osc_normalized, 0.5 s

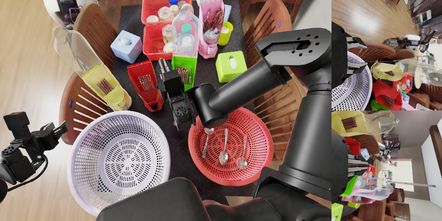R 489 -125 394, 99 -3 -12, -3 -100 1, 10. L 452 323 301, 68 -18 -71, -26 -97 0, 47. Camera 131 -68 937, 34 -2 -94, -32 -94 -10

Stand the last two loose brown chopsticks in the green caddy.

[0.239, -0.246, -0.033, -0.043, -0.298, -0.310, 1.00, 0.000, 0.000, 0.000, 0.000, 0.000, 0.000, 0.13]
